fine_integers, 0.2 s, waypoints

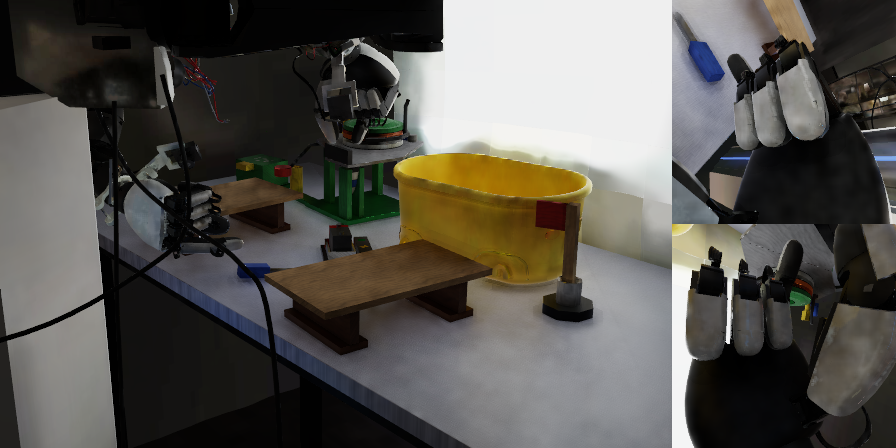R 426 118 175, -14 44 -89, -99 2 16, 33, tips 33 103 75, 35 45 80, 22 77 10, 38 76 -3, 52 74 -17. L 186 99 64, 71 -23 -67, -31 -95 -1, 62, tips 30 -112 77, 31 -25 80, 21 -71 12, 36 -70 -1, 51 -70 -13. Camera -400 -886 438, 60 74 -30, 78 -63 0
42608,11811,17467,-19713,20820,6254,3328,3332,10331,7485,3534,4477,7997,2230,7732,974,3824,7574,-315,5172,7404,-1741,18633,9898,6366,27270,-4427,12212,6180,3011,-11224,7668,3137,-2454,7984,2128,-7094,1173,3552,-6994,-60,5114,-6963,-1277

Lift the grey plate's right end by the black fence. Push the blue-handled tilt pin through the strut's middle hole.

42649,12165,17247,-19716,20842,6237,2979,3330,10347,7488,3534,4463,8001,2230,7732,973,3830,7575,-307,5176,7405,-1736,18293,9994,6112,27290,-4313,12176,6759,3024,-11151,7663,3166,-2612,7960,2128,-7094,1173,3552,-6994,-61,5118,-6963,-1272
